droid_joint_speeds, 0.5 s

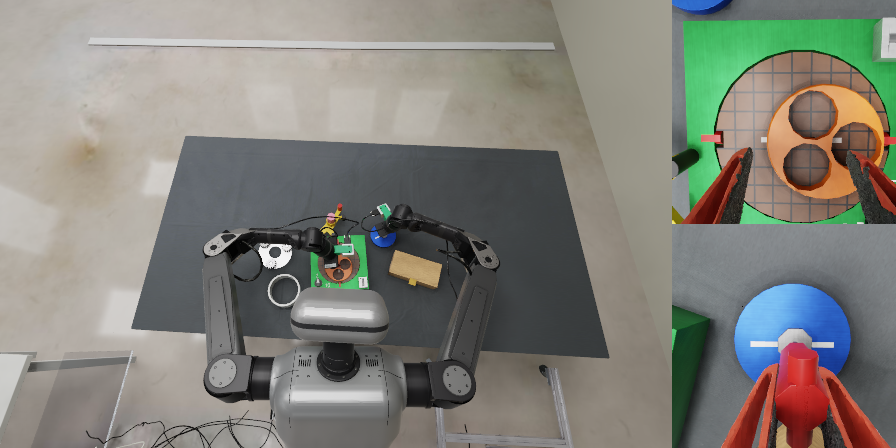R joints 26 149 -85 -22 -77 44, 505 -178 76, 18 6 -98, 41 -91 2, 22. L joints -26 160 -66 19 70 -7, 383 14 111, 3 -35 -94, -100 -6 -1, 59. Camera 78 5 1225, 37 1 -93, 3 -100 0

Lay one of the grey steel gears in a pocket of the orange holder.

[0.00, 0.00, 0.00, 0.00, 0.00, 0.00, 0.99, -0.06, -0.23, -0.02, -0.08, 0.06, -0.03, 0.40]
